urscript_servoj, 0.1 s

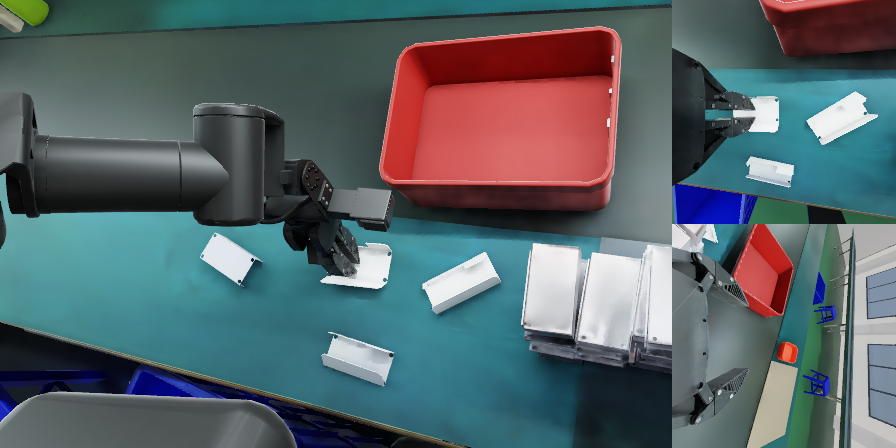R joints 3 -20 -19 -138 -3 77 36, 483 -324 208, 78 23 -59, 28 -96 -1, 108. L joints 80 149 45 -103 53 45 -33, 361 194 18, -18 1 -98, -98 5 18, 14. Camera 145 -202 854, 28 44 -85, 14 -90 -41
servoj([0.0510, -0.3451, -0.3262, -2.4130, -0.0530, 1.3510, 0.6266]) # right
rq_move(0) # right
servoj([1.4027, 2.5998, 0.7908, -1.7956, 0.9176, 0.7879, -0.5693]) # left
rq_move(223) # left

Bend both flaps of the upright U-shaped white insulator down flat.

servoj([1.4107, 2.5287, 0.8055, -1.9432, 0.9437, 0.8663, -0.3374]) # left
rq_move(204) # left
